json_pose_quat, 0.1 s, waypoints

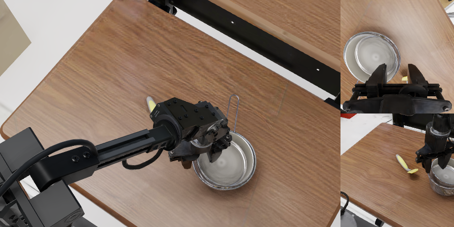R 252 -99 103, -1 0 -100, -74 67 0, 31. Camera 9 -200 866, 34 22 -91, 54 -84 0
{"arm": {"position": [0.252, -0.099, 0.103], "rotation": [0.004, 0.408, -0.913, -0.001], "gripper": 0.031}}

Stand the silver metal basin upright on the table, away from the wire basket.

{"arm": {"position": [0.251, -0.100, 0.101], "rotation": [0.003, 0.402, -0.916, 0.000], "gripper": 0.033}}
